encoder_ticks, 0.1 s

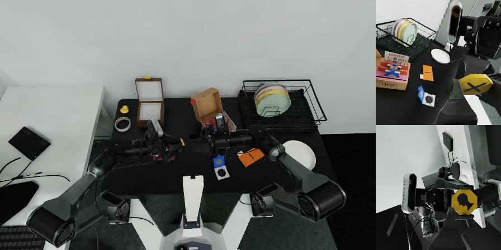R joints 23 65 -39 86 61 -2, 166 -19 393, 6 97 -22, -30 -20 -93, 49. L joints -28 59 -37 -83 47 74, 165 27 385, 19 -93 -32, -88 -30 37, 38. Camera -167 10 1078, 51 -2 -86, -5 -100 -1
2314,2792,1599,3028,2745,2028,49,1733,2724,1630,1105,2586,2887,38

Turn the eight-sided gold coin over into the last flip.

2326,2797,1595,3033,2734,2028,50,1734,2724,1630,1104,2586,2882,33
